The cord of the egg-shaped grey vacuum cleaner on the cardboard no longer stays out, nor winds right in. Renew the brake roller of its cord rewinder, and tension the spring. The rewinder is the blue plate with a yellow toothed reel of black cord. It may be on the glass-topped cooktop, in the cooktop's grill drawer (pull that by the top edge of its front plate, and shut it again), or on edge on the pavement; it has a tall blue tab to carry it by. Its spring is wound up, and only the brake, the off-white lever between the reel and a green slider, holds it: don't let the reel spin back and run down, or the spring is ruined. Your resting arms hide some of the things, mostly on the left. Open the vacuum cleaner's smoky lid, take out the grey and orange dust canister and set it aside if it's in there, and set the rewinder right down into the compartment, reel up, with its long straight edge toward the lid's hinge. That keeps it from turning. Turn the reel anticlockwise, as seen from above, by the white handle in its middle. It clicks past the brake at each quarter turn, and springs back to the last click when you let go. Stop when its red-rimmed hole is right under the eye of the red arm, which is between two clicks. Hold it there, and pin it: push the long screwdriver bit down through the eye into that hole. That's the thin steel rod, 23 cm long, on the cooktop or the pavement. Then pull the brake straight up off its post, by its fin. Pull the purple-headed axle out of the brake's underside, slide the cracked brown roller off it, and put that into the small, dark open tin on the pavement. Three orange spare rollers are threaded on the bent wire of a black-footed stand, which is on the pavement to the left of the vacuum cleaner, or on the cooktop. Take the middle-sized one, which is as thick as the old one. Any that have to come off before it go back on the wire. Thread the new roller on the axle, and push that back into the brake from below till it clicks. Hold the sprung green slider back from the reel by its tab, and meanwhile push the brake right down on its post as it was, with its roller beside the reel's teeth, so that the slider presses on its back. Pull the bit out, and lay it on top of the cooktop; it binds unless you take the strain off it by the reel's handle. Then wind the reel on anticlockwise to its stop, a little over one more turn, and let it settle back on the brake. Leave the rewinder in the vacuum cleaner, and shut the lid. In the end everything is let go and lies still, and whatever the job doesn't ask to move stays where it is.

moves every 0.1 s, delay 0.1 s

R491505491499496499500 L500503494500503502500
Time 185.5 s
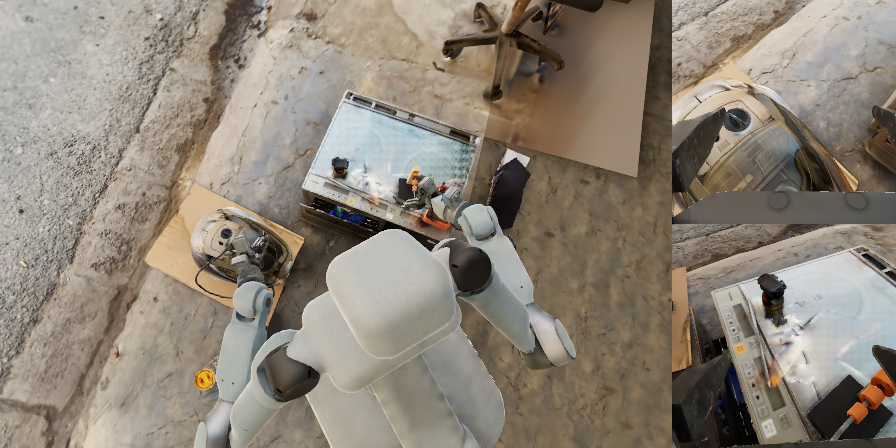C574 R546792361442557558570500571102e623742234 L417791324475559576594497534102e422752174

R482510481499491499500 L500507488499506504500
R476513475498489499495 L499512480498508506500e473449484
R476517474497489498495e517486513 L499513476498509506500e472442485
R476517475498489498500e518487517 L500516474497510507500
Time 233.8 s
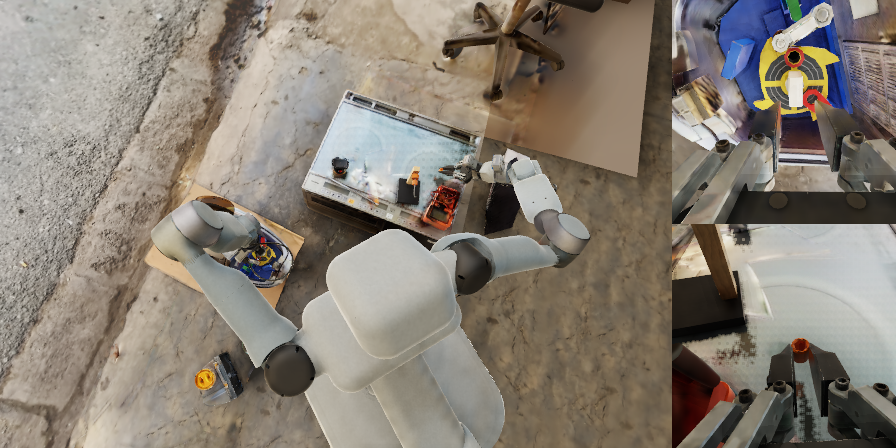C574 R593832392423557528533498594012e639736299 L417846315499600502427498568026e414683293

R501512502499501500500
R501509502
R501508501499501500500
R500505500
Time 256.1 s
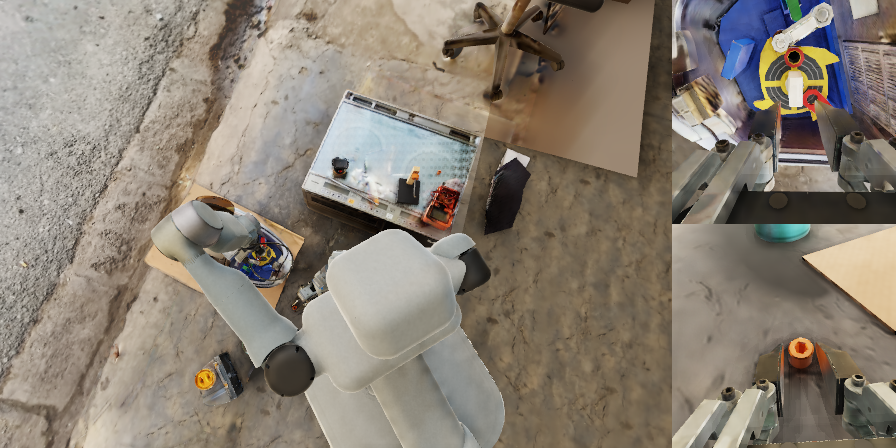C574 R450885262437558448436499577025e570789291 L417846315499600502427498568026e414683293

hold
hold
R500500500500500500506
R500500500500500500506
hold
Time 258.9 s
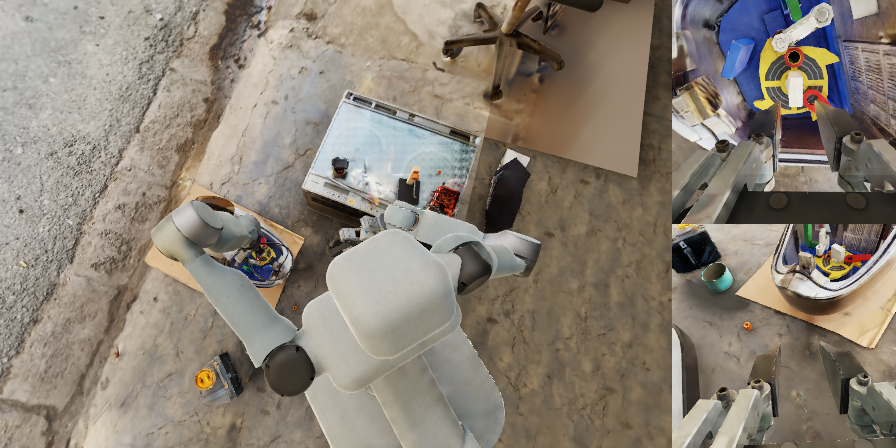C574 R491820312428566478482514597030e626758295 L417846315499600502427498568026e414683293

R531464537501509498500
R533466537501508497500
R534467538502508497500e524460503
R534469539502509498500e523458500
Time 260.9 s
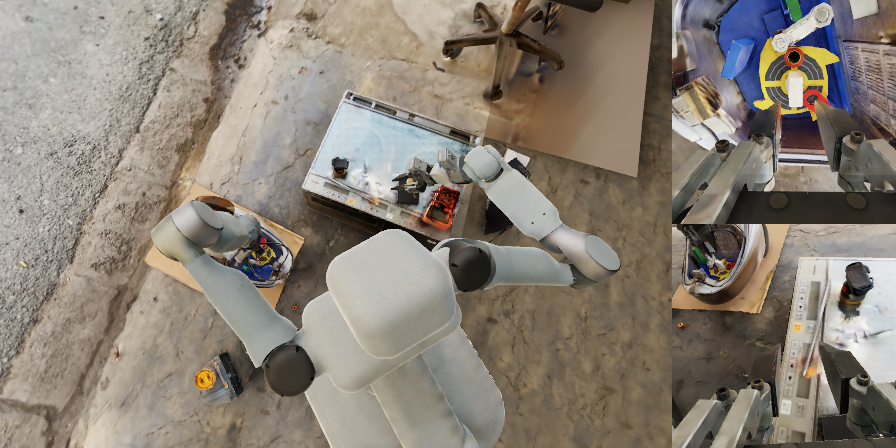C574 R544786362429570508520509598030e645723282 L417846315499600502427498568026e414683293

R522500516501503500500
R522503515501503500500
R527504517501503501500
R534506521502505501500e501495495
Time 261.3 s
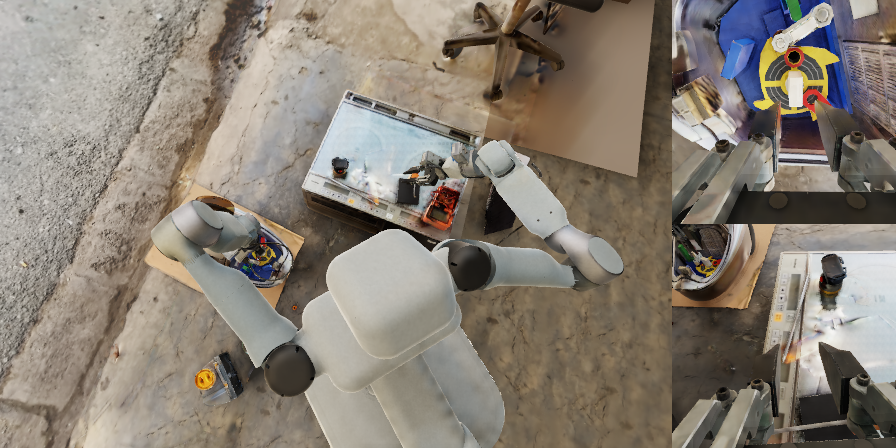C574 R552787367429569511522508597030e646722281 L417846315499600502427498568026e414683293

R523504514501503500500e501494498
R523507513501503500500
R527508516502502501500
R534511518501503501500
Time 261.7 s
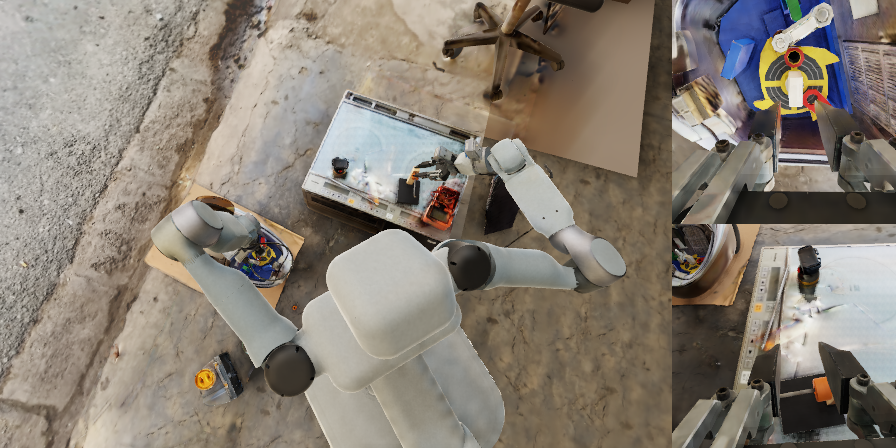C574 R563790374428568516526505596030e646721280 L417846315499600502427498568026e414683293

R523508513
R522511513501503501500
R525514514502502502500
R531519515501503502500
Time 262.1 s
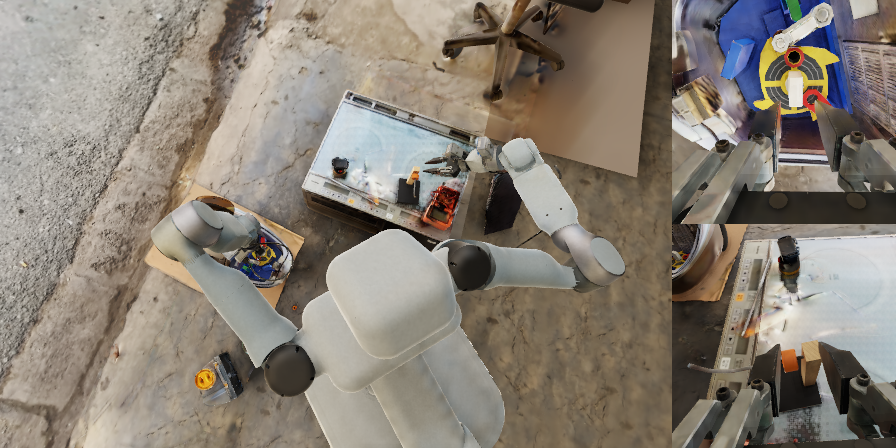C574 R573795379428566519529504596030e646722281 L417846315499600502427498568026e414683293

R520512510
R518515508501502501500
R520520509
R526528511501502501500
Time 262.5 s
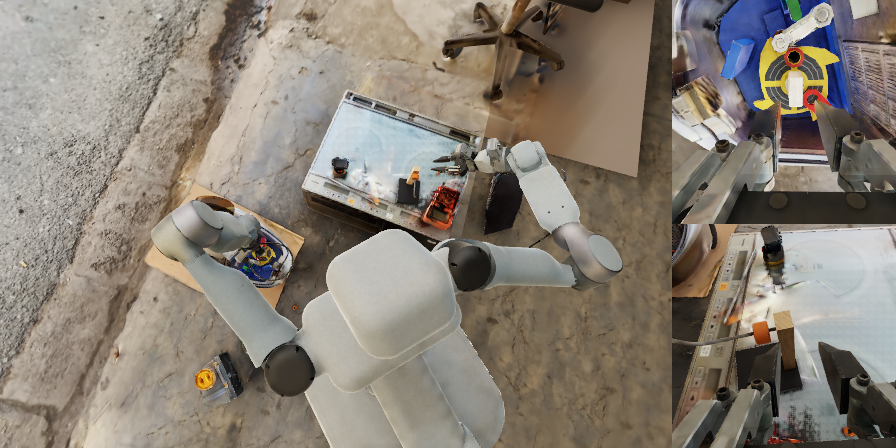C574 R579800382427565521530503595030e646723282 L417846315499600502427498568026e414683293

R516517508
R515519506500502501500
R517524508502502502500
R523532508501502502500
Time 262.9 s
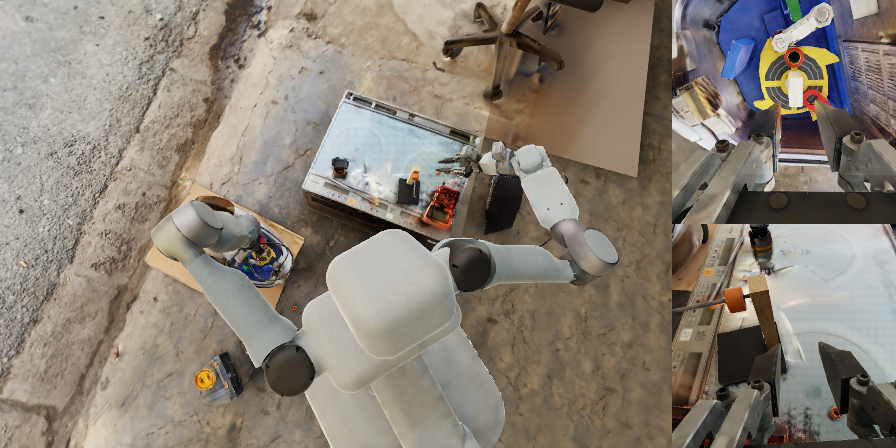C574 R586809385426563524532501595030e645725286 L417846315499600502427498568026e414683293

R516523505
R515522506501501501500
R516523507502501502500
R518525505501502501500
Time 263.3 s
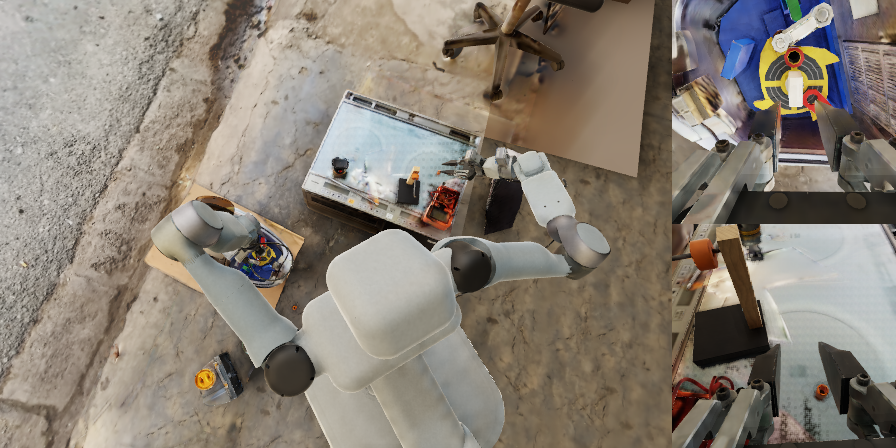C574 R593820388425560526533500594030e643729291 L417846315499600502427498568026e414683293

R515520505
R509513504500501501500
R508511504
R507510504501501501500
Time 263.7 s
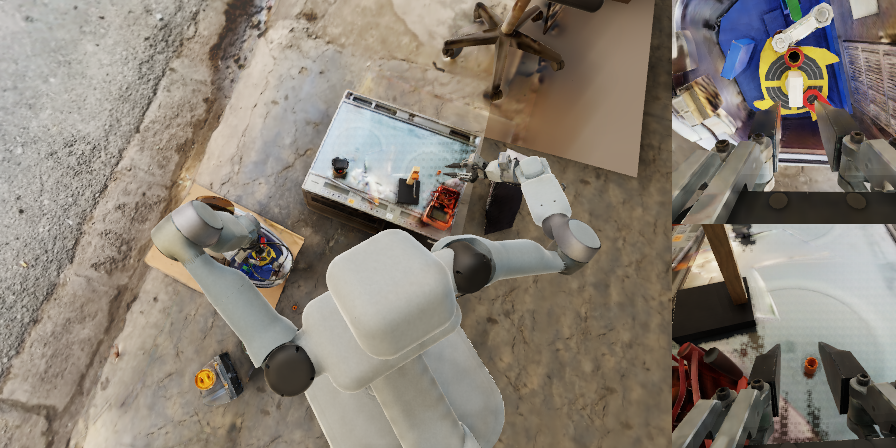C574 R596825389424559527534501594030e642732294 L417846315499600502427498568026e414683293

R507509503
R506508501
R505506502
R504506501501500501500
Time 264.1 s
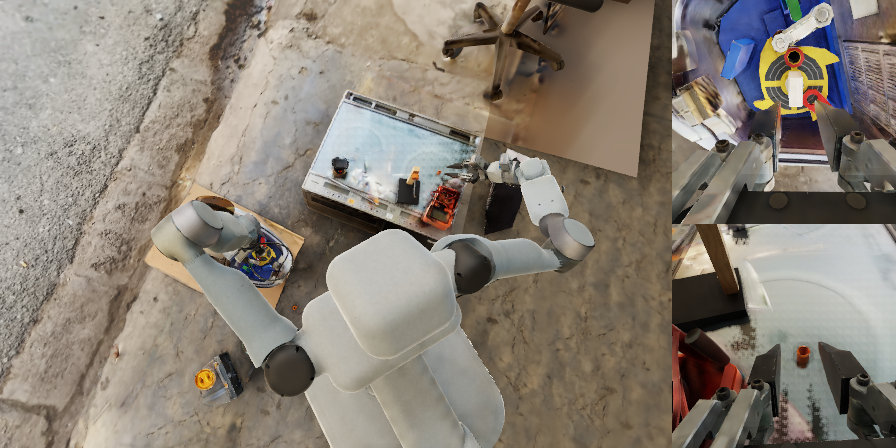C574 R598828390424559528535500594030e640735295 L417846315499600502427498568026e414683293

R504506501
R505506501
R504504502
R502503501
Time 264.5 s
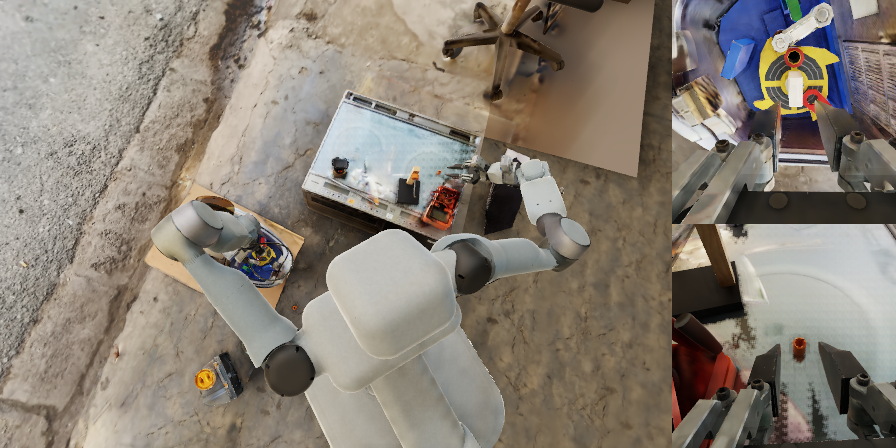C574 R599830391424558528535500594030e639737296 L417846315499600502427498568026e414683293

hold
hold
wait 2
R496508502
R492513503
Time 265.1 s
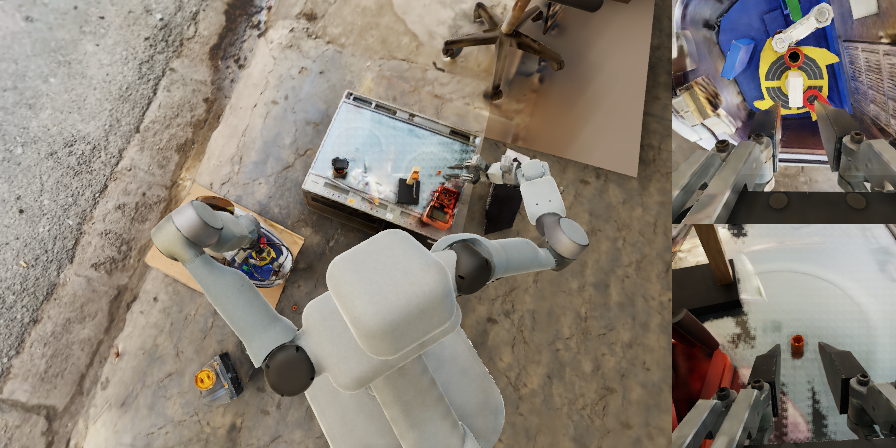C574 R599832391424558528534500594030e638739297 L417846315499600502427498568026e414683293

R493510503
R494508504
R494508504
R494507503
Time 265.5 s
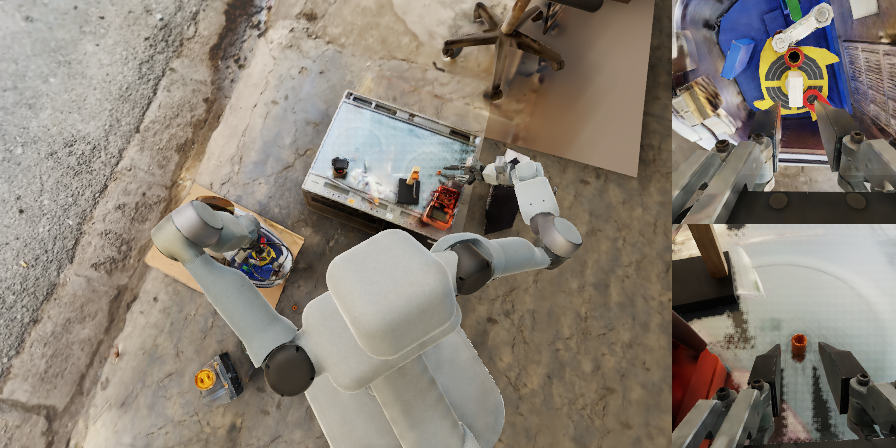C574 R596836392424558528534500594030e637742298 L417846315499600502427498568026e414683293

R495506503
R496505503
R496504502
R497504503
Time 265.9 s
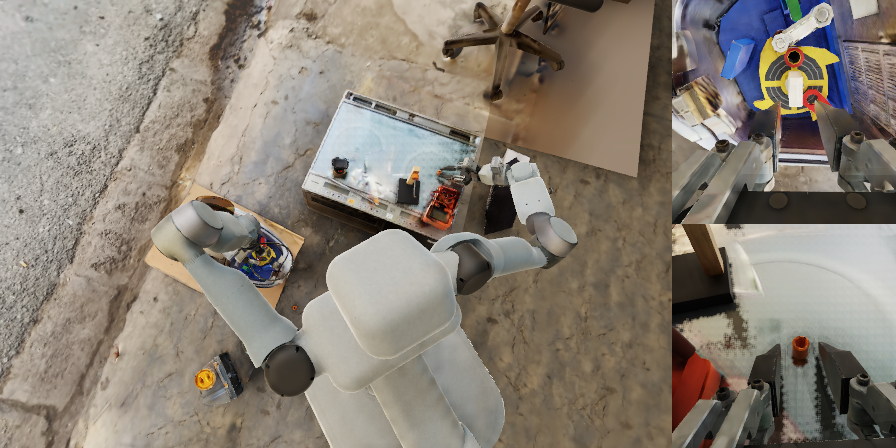C574 R594838392424558528534500594030e635744299 L417846315499600502427498568026e414683293

R497504502
R497503502
R498502501500501500495
R500501501500501500495
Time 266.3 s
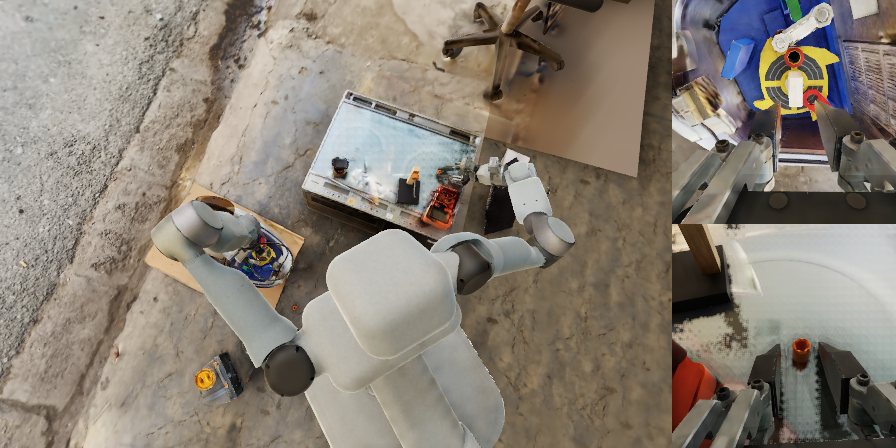C574 R593839393424558529535499594029e635745299 L417846315499600502427498568026e414683293

R500500500500500500494
R500500501500500500494
R500500501500500500494
R500500500500500500494
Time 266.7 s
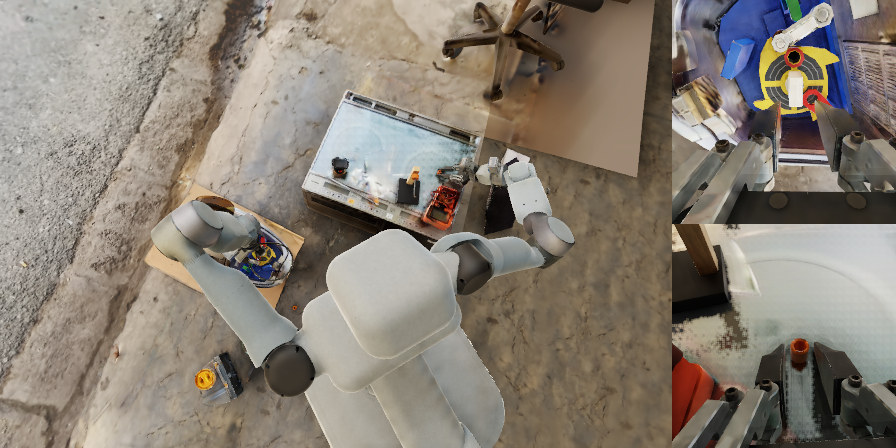C574 R593839393424558529535499594021e635745299 L417846315499600502427498568026e414683293

R500500500500500500494
R500500500500500500494
R500500500500500500494
R500500500500500500494
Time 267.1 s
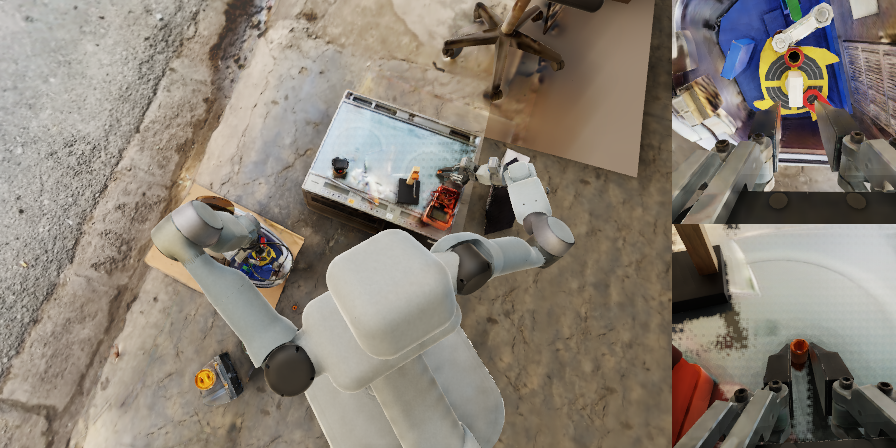C574 R593839393424558529535499594013e635745299 L417846315499600502427498568026e414683293

R500500500500500500495
R500500500500500500495
R500500500500500500495
hold
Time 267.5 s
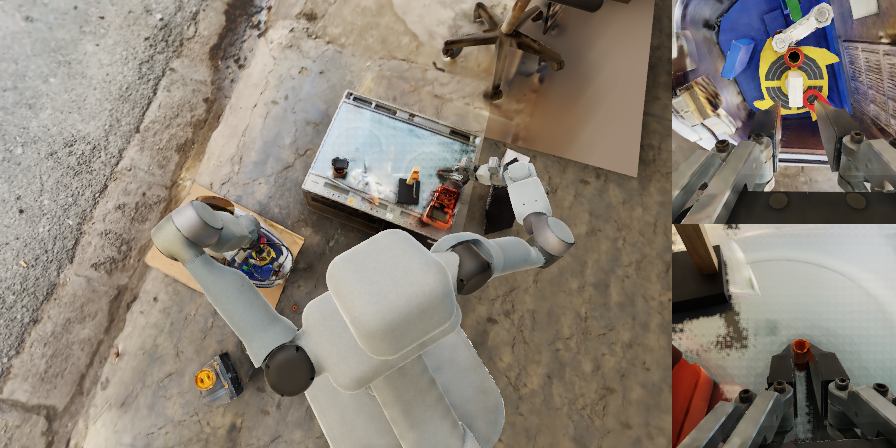C574 R593839393424558529535499594012e635745299 L417846315499600502427498568026e414683293

R500500500500500500507
hold
hold
hold
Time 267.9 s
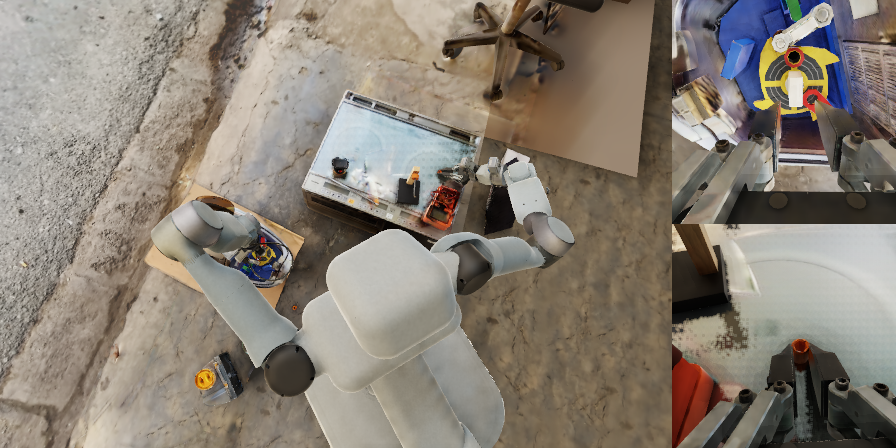C574 R593839393424558529535500594012e636743299 L417846315499600502427498568026e414683293

R500493500
R500485500
R496472497501496500500
R492464492501492499500
R485459485502487498500
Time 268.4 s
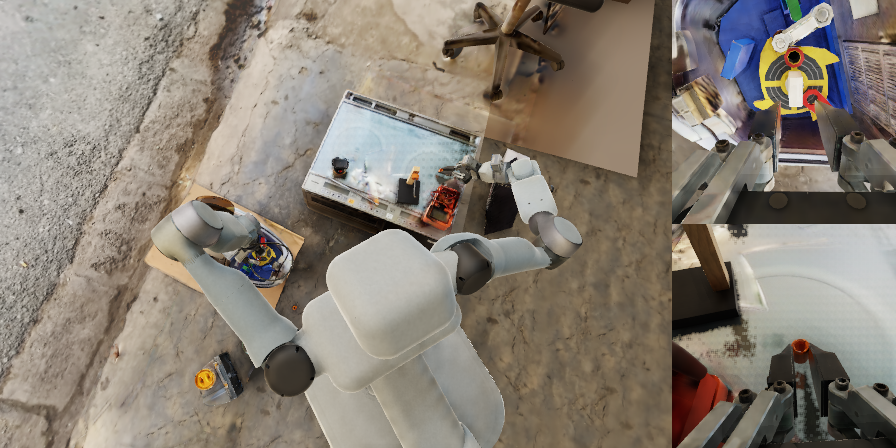C574 R592828391422558523528499596012e639736298 L417846315499600502427498568026e414683293

R480458480503483497500
R478458477504482497500
R478458476505482497500
R478459474505482497500
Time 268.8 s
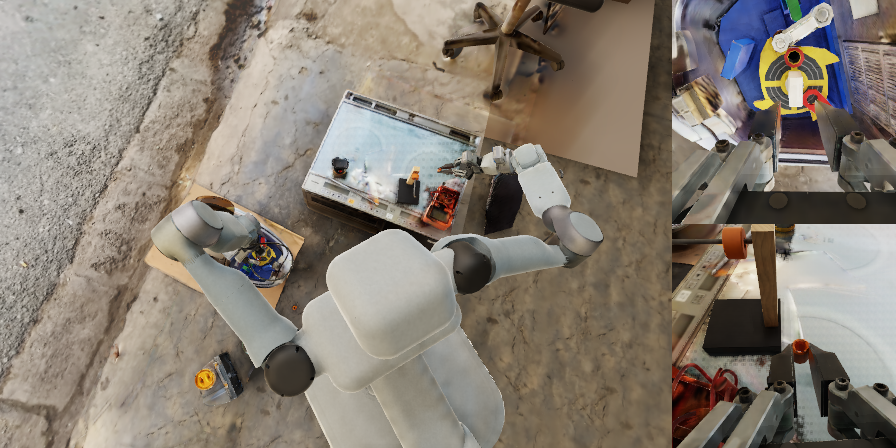C574 R585813383421561509506493600012e643727296 L417846315499600502427498568026e414683293

R477459474505483497500e507478492
R475460473506483497500e506481489
R474463470507482496500
R475471471507485498500
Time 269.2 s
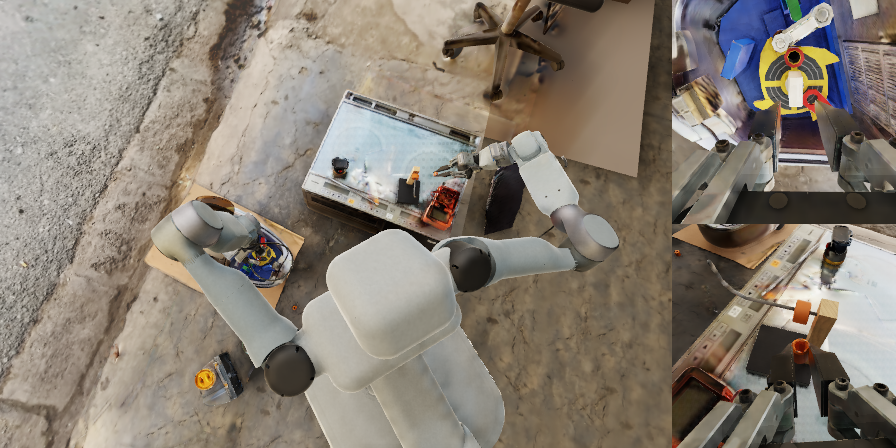C574 R577798372424565495481486597012e645720292 L417846315499600502427498568026e414683293

R476478473507488499500
R479484474506489499500e504486490
R478489475506490499500e504482492
R481497474505491498500
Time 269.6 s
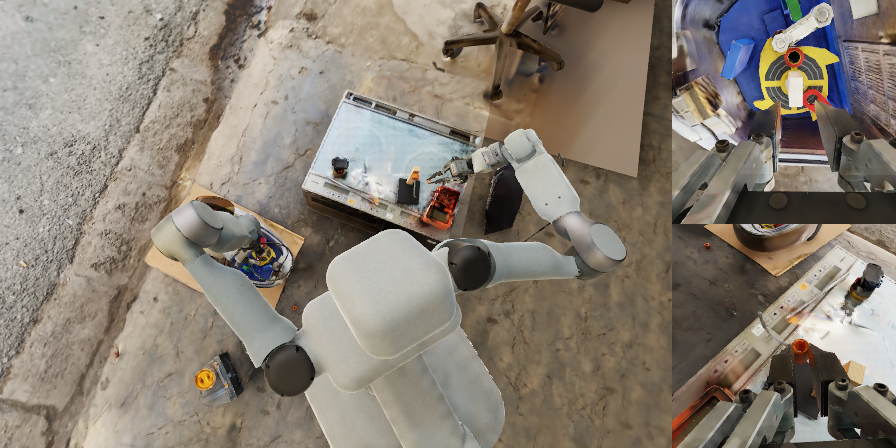C574 R568791361427568489465477591012e646718286 L417846315499600502427498568026e414683293

R483500476504493499500
R485498482504494500500
R490498488503496500500e502489498
R492500491503497500500e502486500
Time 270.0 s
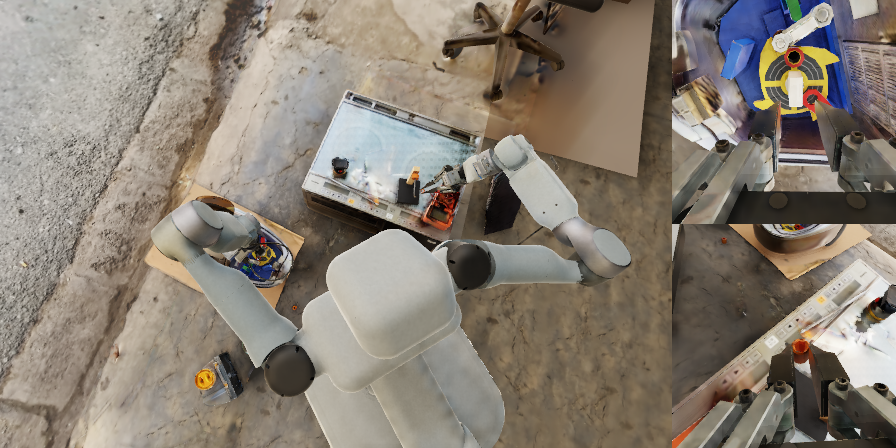C574 R563791355428569488459473587012e647716284 L417846315499600502427498568026e414683293

R494503490502497500500
R494502490501497500500
R495501492
R495501494501498500500
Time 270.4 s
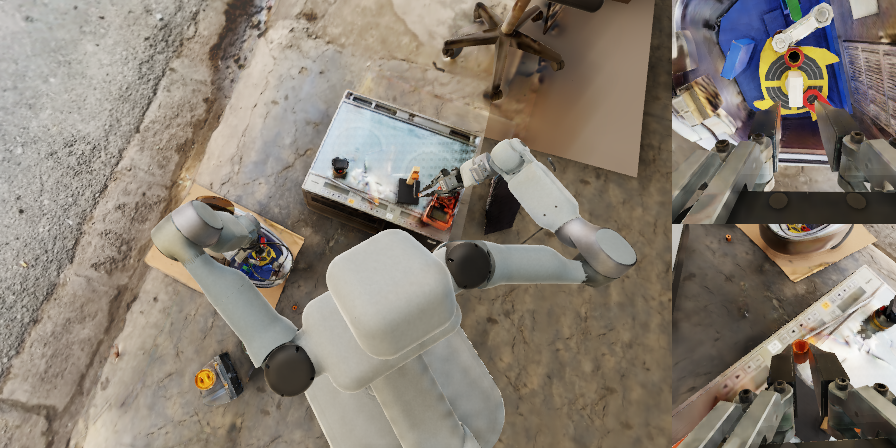C574 R561792352429570487456471585012e647713283 L417846315499600502427498568026e414683293

R495502494
R495502494501498500500
R495502494502498500500e501493500
R496500496e501493500
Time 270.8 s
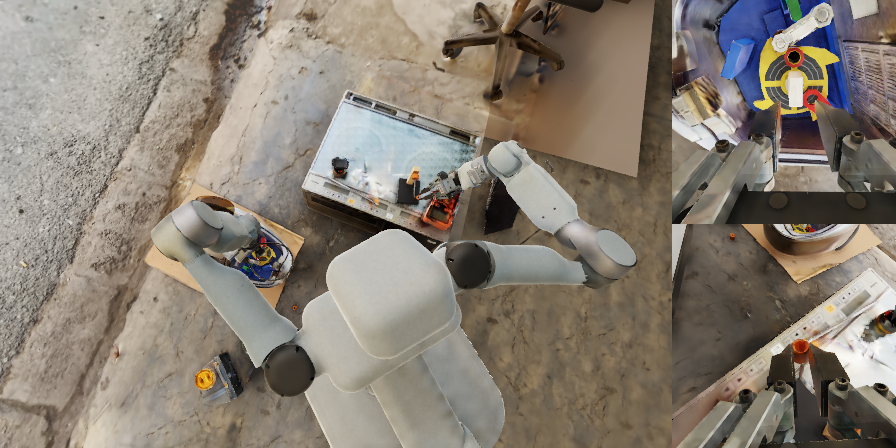C574 R560793350430570487454470584012e647713282 L417846315499600502427498568026e414683293

R498500497
hold
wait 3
R499502502
R500505504
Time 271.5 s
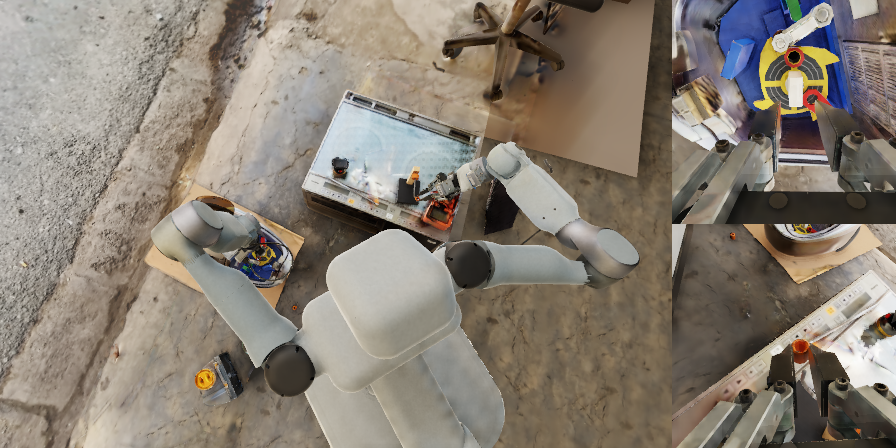C574 R559793350430570486453469583012e648712283 L417846315499600502427498568026e414683293

R501508506499500501500
R502508508
R502506506
R501504503
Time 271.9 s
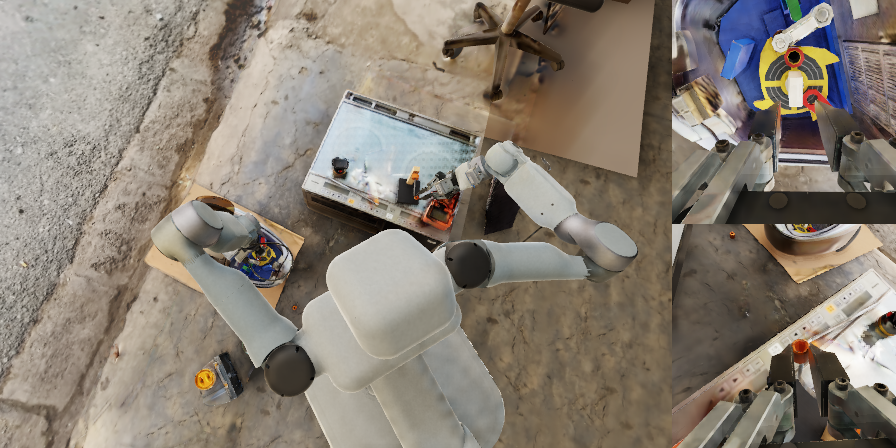C574 R560796352429569486453470583012e647711286 L417846315499600502427498568026e414683293

R501504502
R501504503
R501505503
R500505502
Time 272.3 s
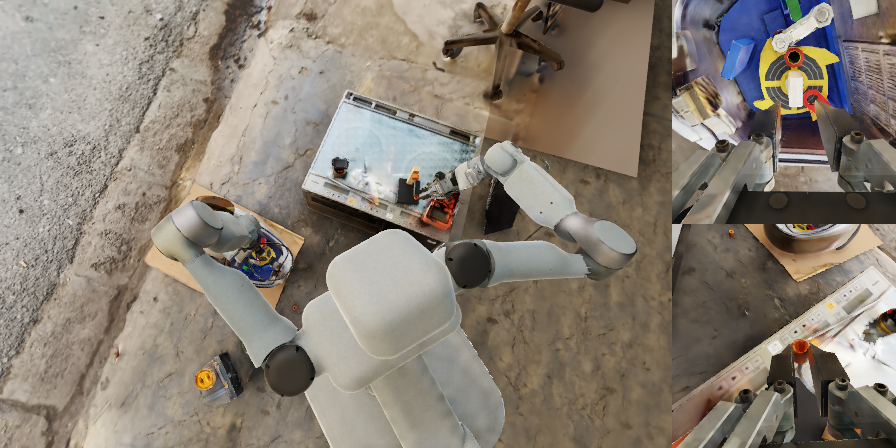C574 R560797353429569486453470583012e647711287 L417846315499600502427498568026e414683293

R501505502
R501504503
R501505503e499507502
R501506503e499508502
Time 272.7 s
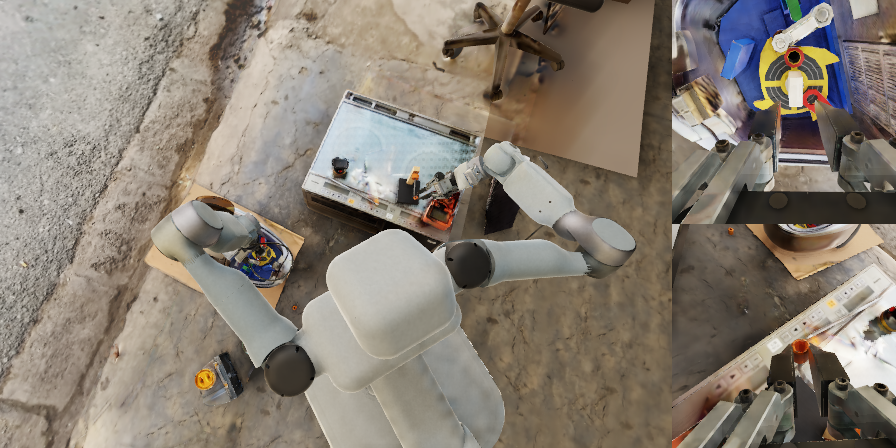C574 R560800353429569486453470583012e647712289 L417846315499600502427498568026e414683293

R501504502
R501504502
R500505503
R501505503
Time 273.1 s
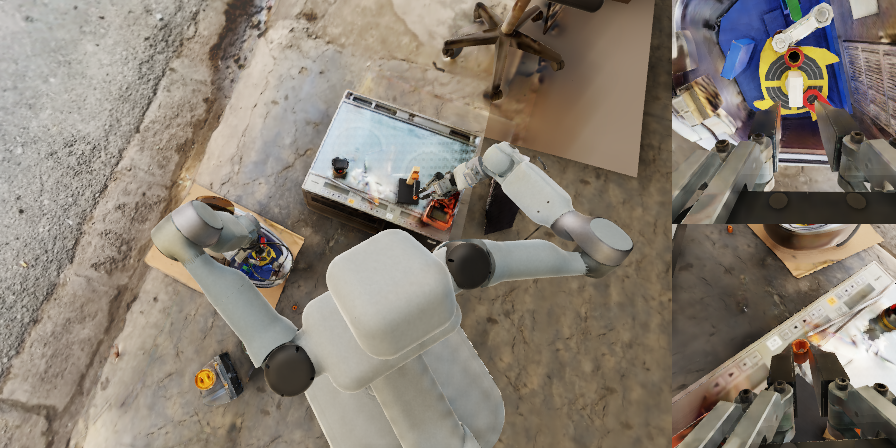C574 R560801354429569486454470583012e647713289 L417846315499600502427498568026e414683293

R501503502
hold
hold
hold
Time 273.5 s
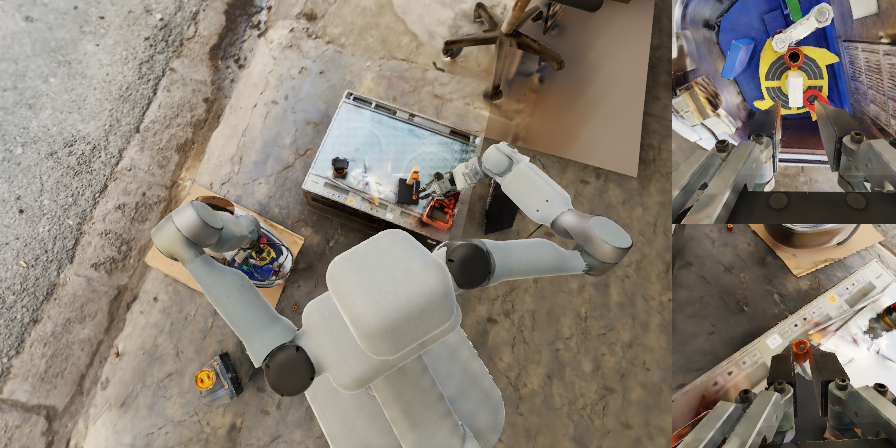C574 R560802354429569486454470583012e647713290 L417846315499600502427498568026e414683293

R501504502503499499500
R501507503505498498500
R499507502509497498500
R499506502513496497500
R498504501513497497500
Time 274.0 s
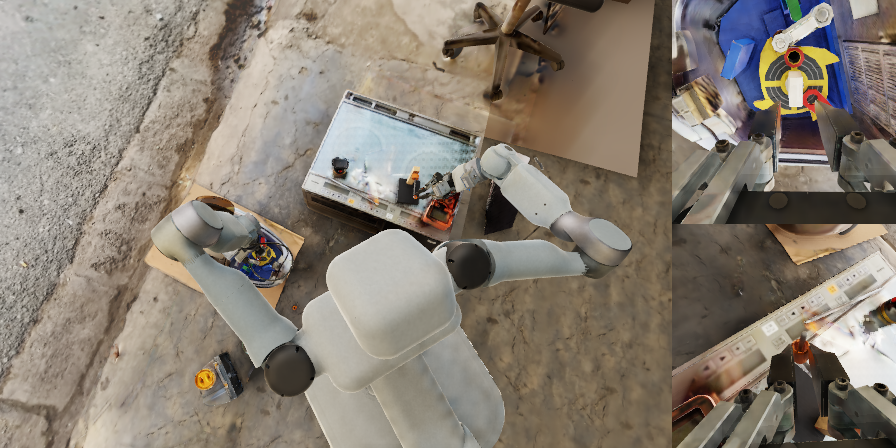C574 R561805356433574493449461576012e647714287 L417846315499600502427498568026e414683293

R498503502513497496500
R498503502512496496500
R498502502512497496500
R498502501512497497500e497512477
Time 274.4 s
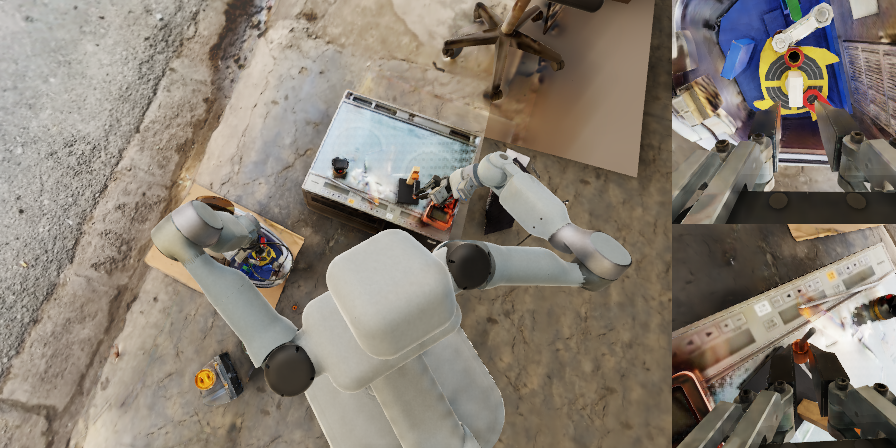C574 R561807358438578504442451565012e647718279 L417846315499600502427498568026e414683293

R498502501512498497500
R498502501512498497500
R498502501511498497500
R499502502511498496500
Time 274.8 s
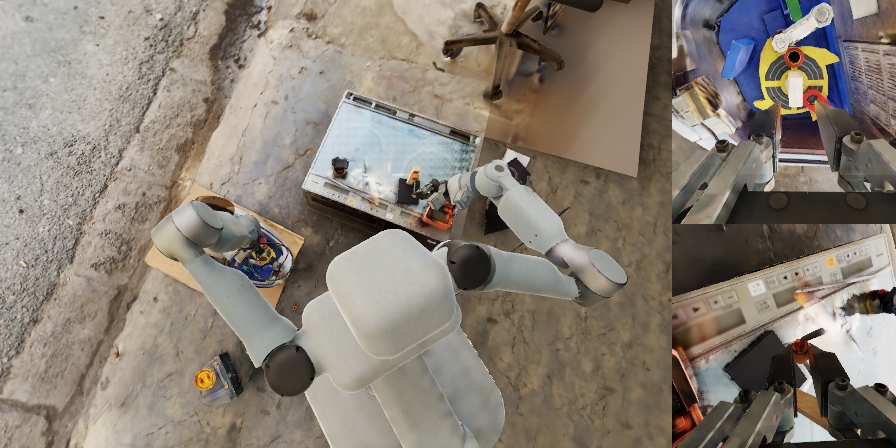C574 R561808360442580516438443554012e645721271 L417846315499600502427498568026e414683293

R499502502511498495500e498499487
R499502502511498496500e499496489
R499502501510498496500
R499502501509499496500
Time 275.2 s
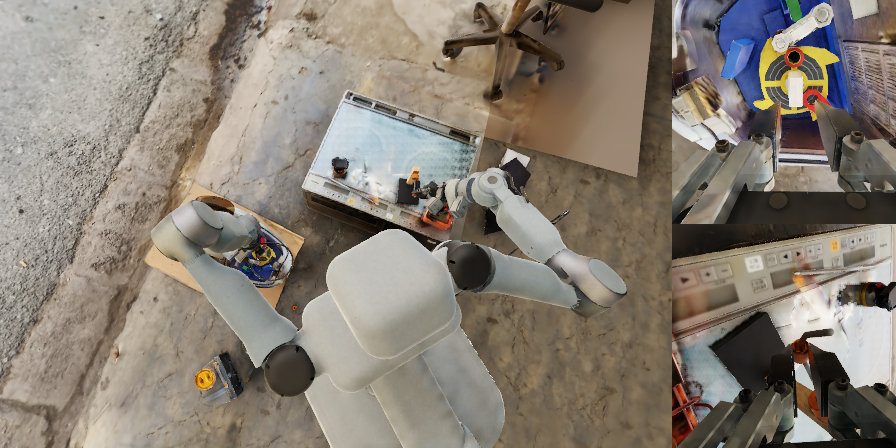C574 R562808362447580528432440542012e644723265 L417846315499600502427498568026e414683293

R499501501510499497500
R499501501510500497500
R499502501510500497500e497497486
R499502501510500497500e498496487
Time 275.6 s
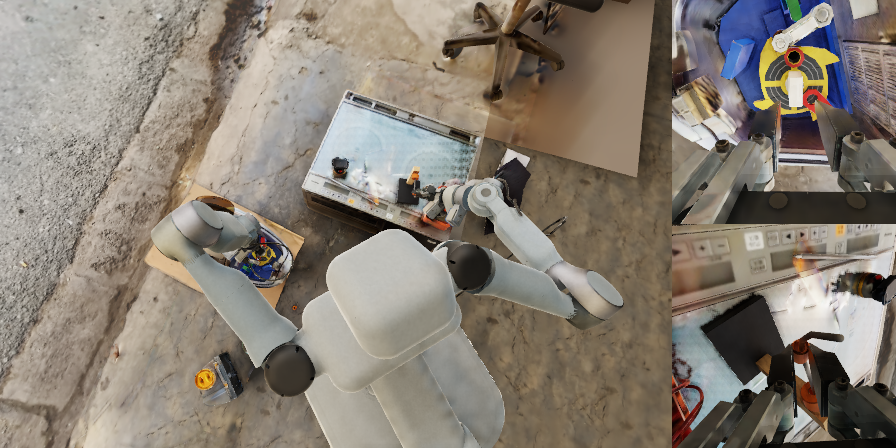C574 R562808364450577540428438531012e642724258 L417846315499600502427498568026e414683293

R499502499509500498500
R499501501510500498500
R500502502510500498500
R499501503510500499500
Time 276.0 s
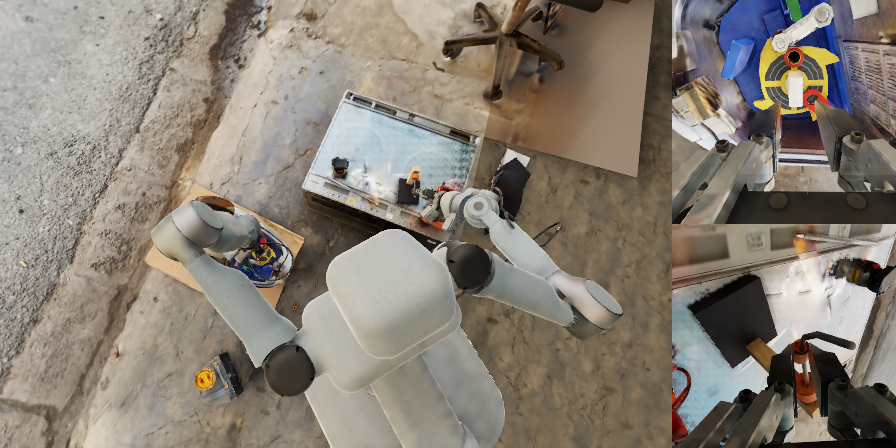C574 R562808365453571552426436520012e640724252 L417846315499600502427498568026e414683293

R499501503510501499500
R500501504509501500500
R499501504508500500500
R501501504505501499500
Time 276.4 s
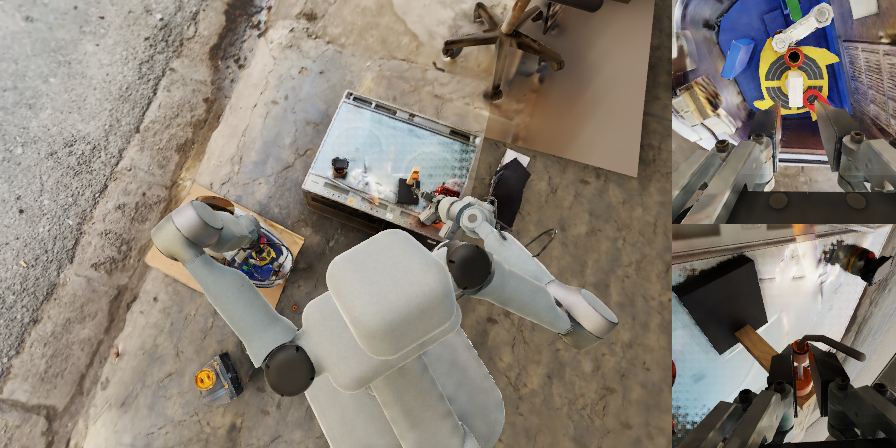C574 R562808368454564562425435511012e638726248 L417846315499600502427498568026e414683293

hold
hold
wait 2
L500505500
L500509500
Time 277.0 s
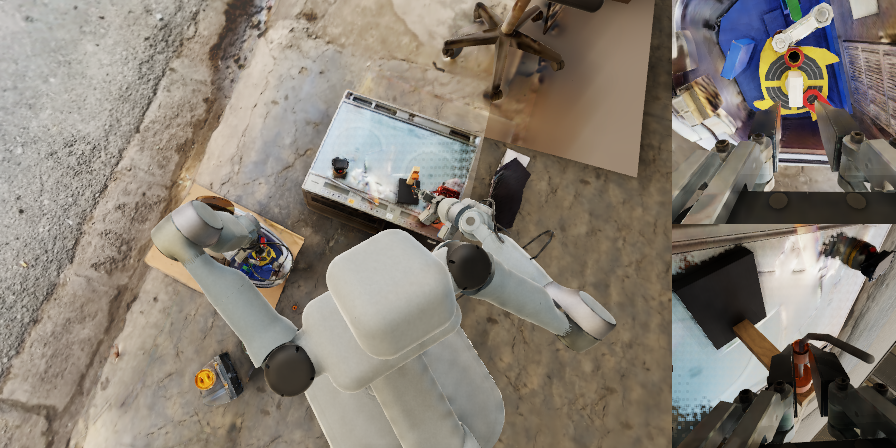C574 R562808368455563563425435511012e638726247 L417847315499600502427498568026e413684293

R501500500500500500514 L501518500e487520494
R501500499500500500507 L502525500e485528493
R500500499500500500509 L503524500
L502519500
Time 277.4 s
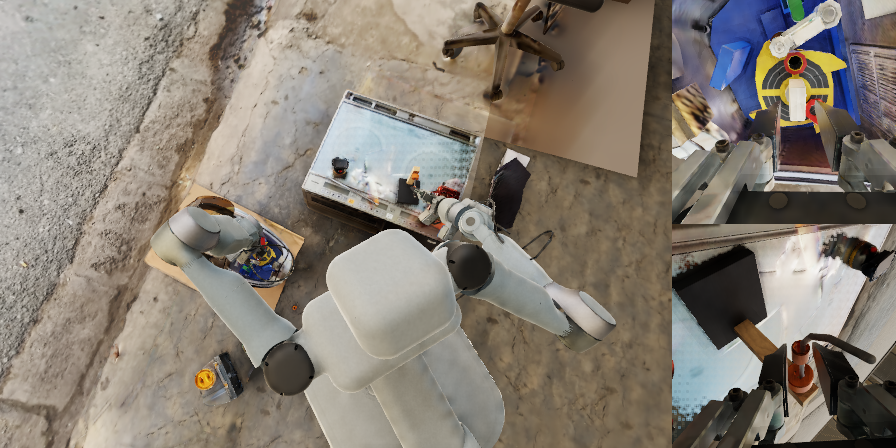C574 R562808368455563563425435511022e638725246 L417856314499600502427498568026e409692291

R503495496 L500510501501500500482
R506491492 L501503501501500500482e490507492
R511484484 L501500501500500500488e489505490
R515479479
